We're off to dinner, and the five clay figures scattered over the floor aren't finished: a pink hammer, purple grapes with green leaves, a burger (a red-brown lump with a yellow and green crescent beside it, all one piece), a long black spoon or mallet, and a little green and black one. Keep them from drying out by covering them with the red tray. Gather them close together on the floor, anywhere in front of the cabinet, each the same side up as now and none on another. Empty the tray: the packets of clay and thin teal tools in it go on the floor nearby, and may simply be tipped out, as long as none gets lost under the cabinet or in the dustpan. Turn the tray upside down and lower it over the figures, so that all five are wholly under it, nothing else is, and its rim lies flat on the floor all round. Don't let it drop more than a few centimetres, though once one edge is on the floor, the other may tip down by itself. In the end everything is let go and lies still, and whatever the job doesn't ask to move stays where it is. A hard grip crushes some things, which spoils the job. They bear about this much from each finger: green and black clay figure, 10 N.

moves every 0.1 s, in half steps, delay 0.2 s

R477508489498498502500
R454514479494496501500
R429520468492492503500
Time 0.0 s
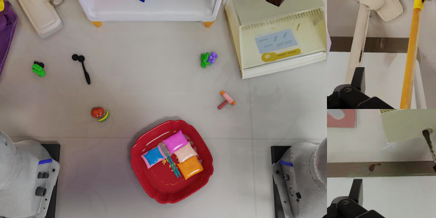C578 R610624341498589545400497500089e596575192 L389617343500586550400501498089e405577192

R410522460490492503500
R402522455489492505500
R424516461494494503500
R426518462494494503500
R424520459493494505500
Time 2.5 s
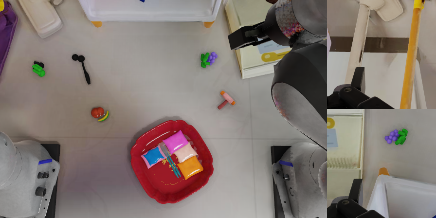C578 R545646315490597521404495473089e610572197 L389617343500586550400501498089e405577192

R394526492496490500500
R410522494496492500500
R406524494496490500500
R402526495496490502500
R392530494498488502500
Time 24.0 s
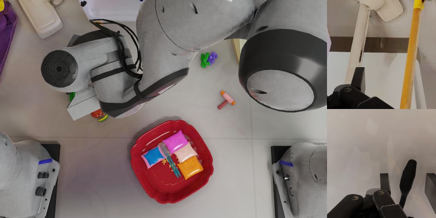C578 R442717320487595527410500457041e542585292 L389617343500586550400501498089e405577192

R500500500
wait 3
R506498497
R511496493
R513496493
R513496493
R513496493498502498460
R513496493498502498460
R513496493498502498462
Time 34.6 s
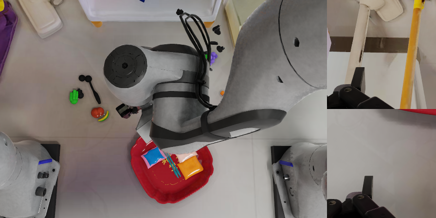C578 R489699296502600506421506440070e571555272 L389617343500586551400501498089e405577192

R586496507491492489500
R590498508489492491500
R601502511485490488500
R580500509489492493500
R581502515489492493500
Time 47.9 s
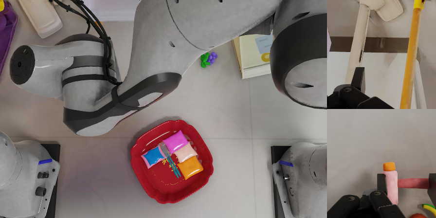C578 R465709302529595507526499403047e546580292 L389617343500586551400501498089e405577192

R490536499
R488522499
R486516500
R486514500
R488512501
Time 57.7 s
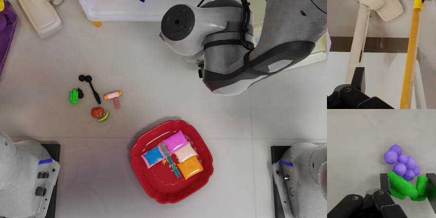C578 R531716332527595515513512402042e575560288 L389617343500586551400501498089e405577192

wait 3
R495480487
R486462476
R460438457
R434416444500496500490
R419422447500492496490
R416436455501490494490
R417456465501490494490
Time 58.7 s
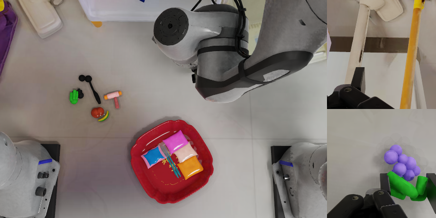C578 R524711326525596515513512402042e574558284 L389617343500586551400501498089e405577192

R413472472496490496490
R408482474496492496490
R404488473494494495490
R398494473494494495490
R392498476492494495490
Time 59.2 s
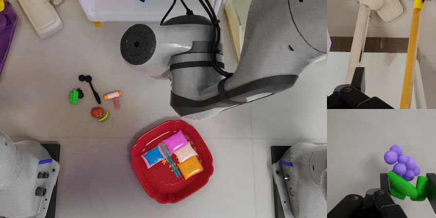C578 R509703319524595520521515403042e571557278 L389617343500586551400501498089e405577192

R392500478492496495490
R391502484495496493490
R388504490495494493490
R390506494495494493490
R389508502496492496490
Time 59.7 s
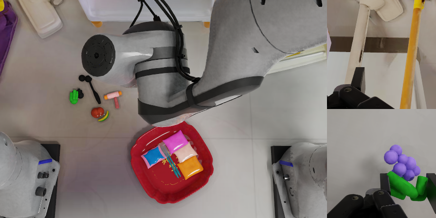C578 R492702315523595521526514405042e564562282 L389617343500586551400501498089e405577192

R388510508496492496490
R390512512496490496490
R396514517497492494490
R405514520497492494490
R419514521497492494490
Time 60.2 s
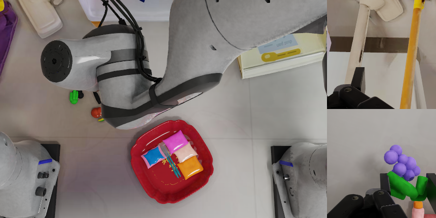C578 R473703313521595521531514406042e555569287 L389617343500586550400501498089e405577192

R431512521497492494490
R443508520497492494490
R460504518497492494490
R466502516499494494490
R472500515499494494490
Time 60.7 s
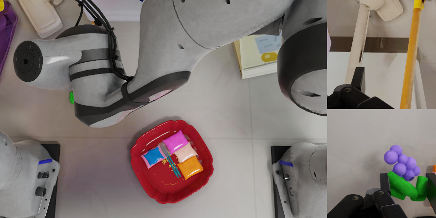C578 R461705315521595522534514407042e547577290 L389617343500586550400501498089e405577192

R472498513499494494490
R472498513497494494490
R474500513497494494490
R474500513497494494490
R481500512499496494490
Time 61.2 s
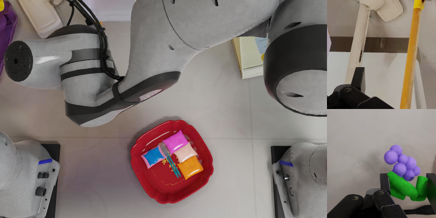C578 R456706316520595522536514408042e545580290 L389617343500586550400501498089e405577192

R487500511499496494490
R491498511499496494490
R495498511499498494490
R497496512499498494490
R497496512499498494490
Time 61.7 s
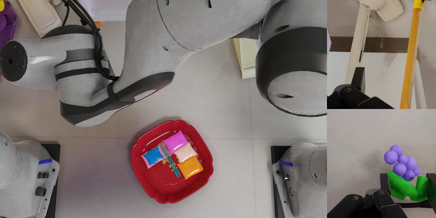C578 R454706316520595522537514408042e543582291 L389617343500586550400501498089e405577192

R495498508498498496490
R496500504
hold
hold
hold
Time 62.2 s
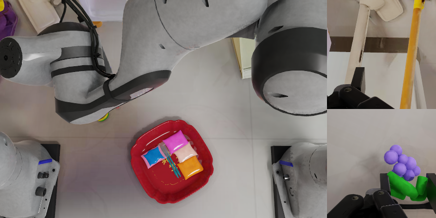C578 R453706317522595523538513408042e542583291 L389617343500586550400501498089e405577192

hold
R502498498
R502498498
R502498498
R502498498
R502498498
R502498498
R502498498
R502498498
R502498498
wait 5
R502510498
R502524498
R502538498
R500550498
R496558500
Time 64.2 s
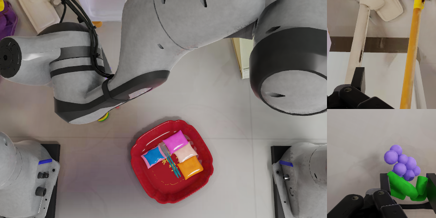C578 R454707317523595522538512408042e542584291 L389617343500586550400501498089e405577192

R492560501
R490548501
R486534502
R483522504
R483516506
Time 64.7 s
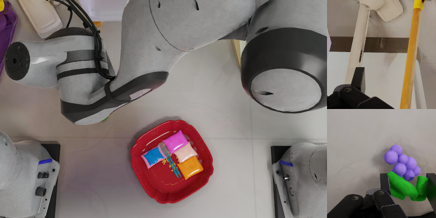C578 R456713316524595520538510408042e541586292 L389617343500586550400501498089e405577192

R483516508
R483516508
R485514506504500502514
R489512505502500502513
R492508503500500500513
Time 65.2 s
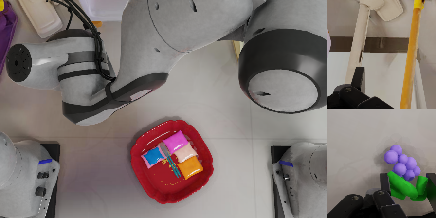C578 R455714317523595521538511408042e540587292 L389617343500586550400501498089e405577192

R496504504500500500507
hold
hold
R502496500
R504496498
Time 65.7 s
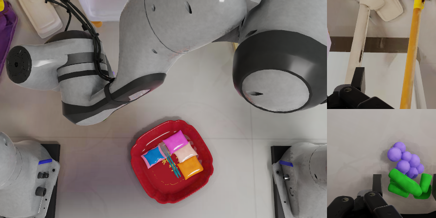C578 R453716317522595521538512408055e539588293 L389617343500586550400501498089e405577192

R504498498
R504498498
R504498498
R502476496
R501454494
R517426478488498497486
R535402458477496493486
R559404440463496490489
R580418432455494489500
R574446448463494490500
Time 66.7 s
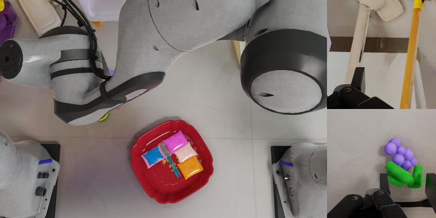C578 R453708314523596517538508408041e541585292 L389617343500586550400501498089e405577192

R581462444461494490500
R584468435457492489500
R569476441465494490500
R571474439463494490500
R576472434459494489500
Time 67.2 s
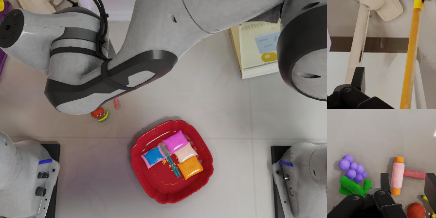C578 R463700306529596496540485410040e549579294 L389617343500586550400501498089e405577192

R583474423451492487500
R583476423449492486500
R565480441461494490500
R556484446465494492500
R548488447469496493500
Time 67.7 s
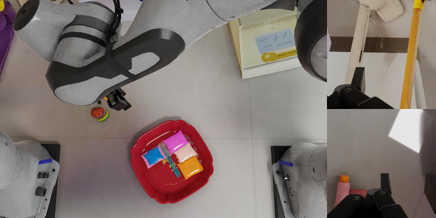C578 R475698295537589475540461417040e553578297 L389617343500586550400501498089e405577192

R544490446469496493500
R539490452470496495500
R528492461474498497500
R524490466476498497500
R522490468478498498500
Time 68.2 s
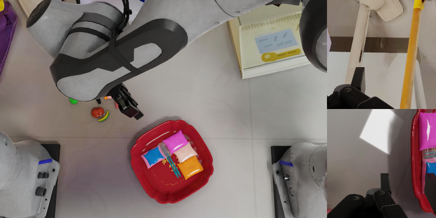C578 R482698289543583465539447424040e554578299 L389617343500586550400501498089e405577192

R520488468480498498500
R520488468480500498500
R520488468480500498500
R519488470480500498500
R515488475482500500500
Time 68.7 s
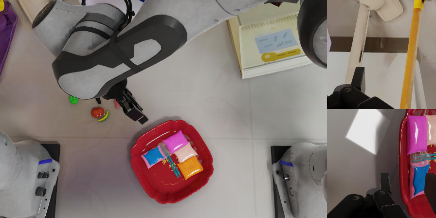C578 R485699286546579460538441428040e555579300 L389617343500586550400501498089e405577192

R510486479484500500500
R508486483488500501500
R506484485488500503500
R504484484490500503500
R504484484490500503500
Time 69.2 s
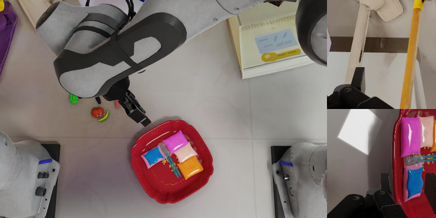C578 R487699284547577457537438430040e555580301 L389617343500586550400501498089e405577192

R505488489492500501500
R505492492494500501500
R504496496
hold
hold
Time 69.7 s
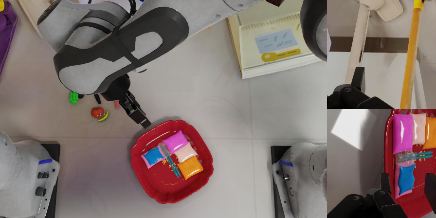C578 R487697282546575453538436433040e556580302 L389617343500586550400501498089e405577192

hold
hold
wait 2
R504520496502498500488
R509540491502498500488
R513558487502496500491
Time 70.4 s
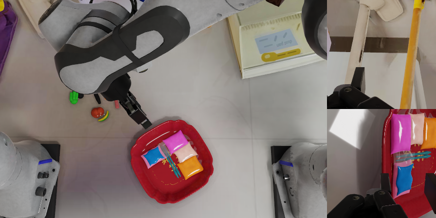C578 R488697282546575453538435434039e556580302 L389617343500586550400501498089e405577192

R514572485
R513574487
R513568491504496500500
R513560493506494503500
R511556495506496503500
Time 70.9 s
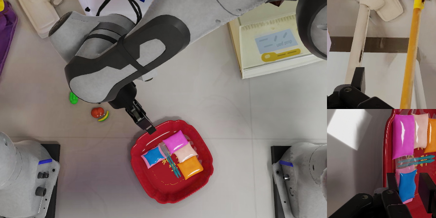C578 R491704278547574452537434435028e555581303 L389617343500586550400501498089e405577192

R511552495508496503500
R513552495508496503500
R510546497508496501500
R506536501506496501500
R499526508506496501500
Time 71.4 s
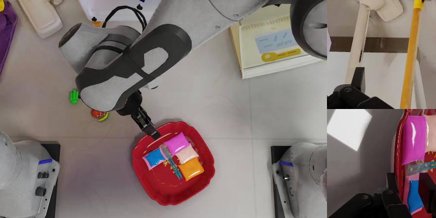C578 R494710275547574452538433436028e555583304 L389617343500586550400501498089e405577192

R495522511508496503500
R495522511508498503500
R495520511508498503500
R495520510506498501484
R493518509504498500484
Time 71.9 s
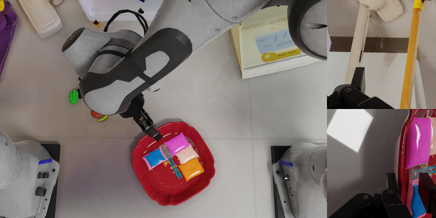C578 R495712275547574453539434435028e554583304 L389617343500586550400501498089e405577192

R493512505502500500475
R493508505502500500485
R491504505500502500488
R491502505500502500494
R491502505500502500494
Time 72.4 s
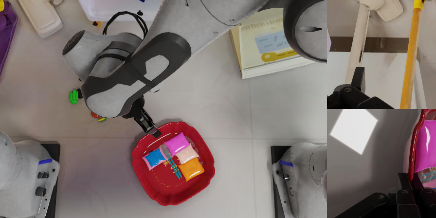C578 R495714276548575455540435435006e553584304 L389617343500586550400501498089e405577192

R491502505500502500494
R493502505
R494502503
R496502502
hold
R498484500502500500494
R498464500
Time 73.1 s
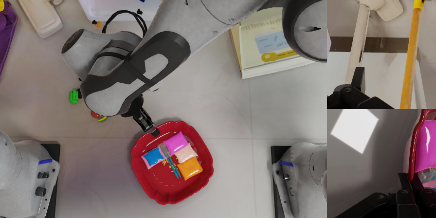C578 R494714277547575454540436435006e553584304 L389617343500586550400501498089e405577192

R500442500506500503494
R504420496508500503494
R509406495508500501494
R517400492508500501494
R527420489
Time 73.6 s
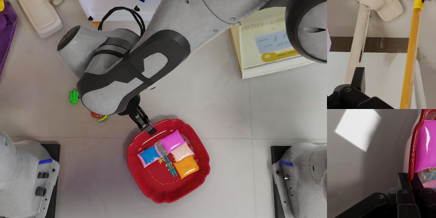C578 R491711278545578456541438433006e554582303 L389617343500586550400501498089e405577192

R532442487
R536460486
R534470484
R530474483496502496494
R528472483496502496494
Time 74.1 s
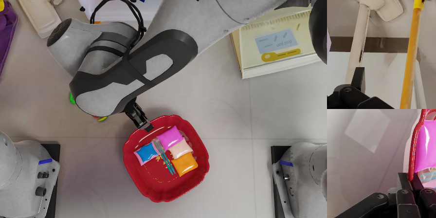C578 R490703279544580460543442431006e557576299 L389617343500586550400501498089e405577192

R523474488
R517478494
R508486497
R502494498
hold
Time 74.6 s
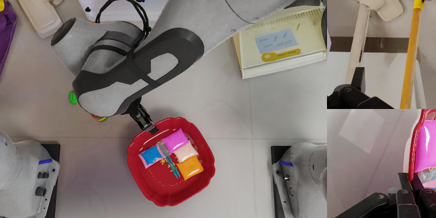C578 R494700277545579458540440431006e559574298 L389617343500586550400501498089e405577192

R498504500
R496506502
R496506502
R496506502
R496506502
R496506502
R496506502
R496506502
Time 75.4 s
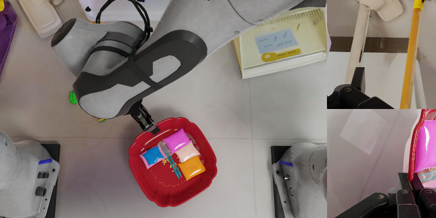C578 R494699276546579459541440431006e559573297 L389617343500586550400501498089e405577192

R494504501
R494502501
R494502503
R496500502
hold
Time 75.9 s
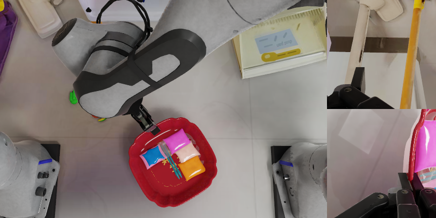C578 R494700276546578458541440432006e559573297 L389617343500586550400501498089e405577192

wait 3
R487488505508502505494
R477474512513504507494
R458450519527508515494
R445428526538512518494
R443416524548516521494
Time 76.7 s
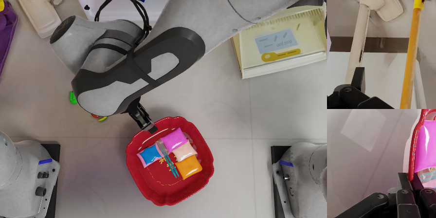C578 R492699278543580458542441430006e559573296 L389617343500586550400501498089e405577192

R449410523554518522494
R464420514558518522494
R481430508558518522494
R500444502560516521494
R510454501562516521494
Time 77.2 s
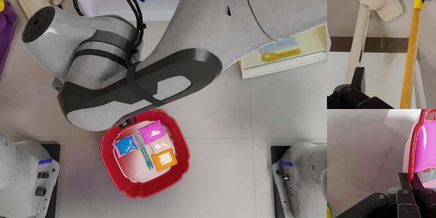C578 R479686281529593476541465416006e563563285 L389617343500586550400501498089e405577192

R520462498562518521494
R525466495562520521494
R531470491560522519494
R531470489559524516494
R531470489555524514494
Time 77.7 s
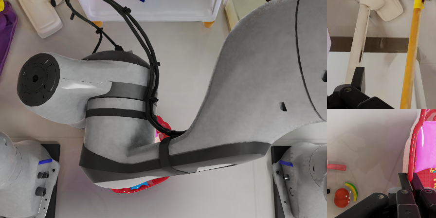C578 R477678278516599503535497406006e570554266 L389617343500586550400501498089e405577192

R528468487551526514494
R526468487549526513494
R524468485547528511494
R526468483545528509494
R526468481544530507494
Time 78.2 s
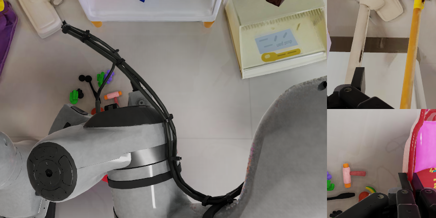C578 R480673273512595528521526406006e576551253 L389617343500586550400501498089e405577192

R522468478544528507494
R517468476544528505494
R507466471544526505494
R500470464542526505494
R493474457542524503494
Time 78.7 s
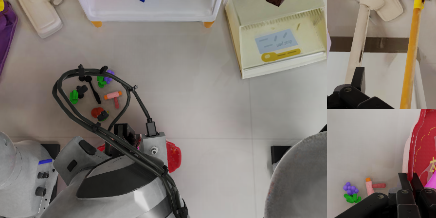C578 R485668268516586549505549413006e576551249 L389617343500586550400501498089e405577192

R489480453542522503494
R484482448542518501494
R480486443544514501494
R476488441546510499494
R476488441548508499494
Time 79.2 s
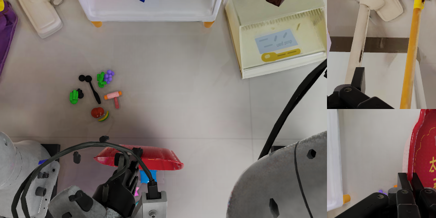C578 R487661259523569569496571430006e565555255 L389617343500586550400501498089e405577192

R475486439550506499494
R474482441550504499494
R477488457536504502494
R477480453538504502494
R477468453544504501494
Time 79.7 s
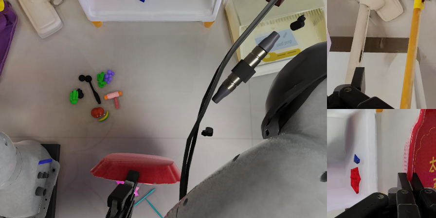C578 R485657248527545585498588453006e546567253 L389617343500586550400501498089e405577192

R479460453546502501494
R479466449542500503494
R482482464530500505494
R484490480517502506494
R486496496509504507494
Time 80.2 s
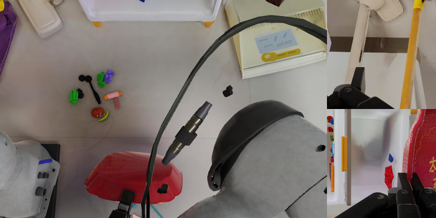C578 R484651240527524593501597475006e536577244 L389617343500586550400501498089e405577192

R487494505505504507494
R489494505505502507494
R492494503505500507494
R494498501505500507494
R496500500
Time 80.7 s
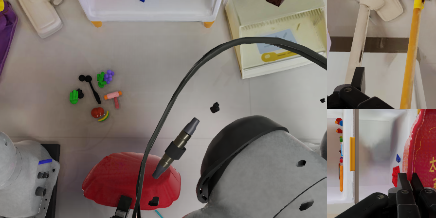C578 R483650238529520594500598479006e533580241 L389617343500586550400501498089e405577192

hold
hold
hold
hold
hold
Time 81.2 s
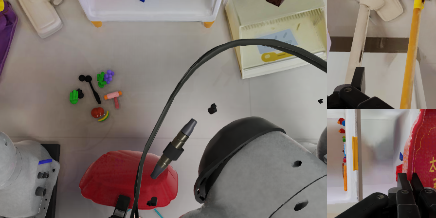C578 R482650238528519594497598481006e533581241 L389617343500586550400501498089e405577192

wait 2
R487502525500490500494
R477506548500480500494
R466510573498470498494
R462512592496462496494
R463508601496458496494
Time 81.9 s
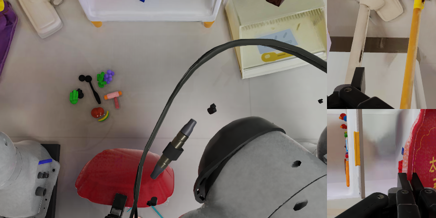C578 R480651240525518595497598483006e533580241 L389617343500586550400501498089e405577192

R464502605496456496494
R469500601496454496494
R471498599499454494494
R473500598499454494494
R475500598499454494494
